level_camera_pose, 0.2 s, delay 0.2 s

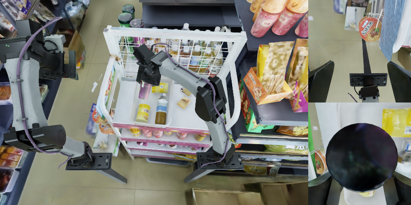R -51 745 524, -17 88 44, 96 24 -11, 60. L -366 567 431, 0 88 48, 100 1 -1, 87. Camera 898, -1 88 48, 100 2 0
R487686381483588544596524489060 L409642358500588548600501499087

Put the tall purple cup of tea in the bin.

R485691383481587545596526489058
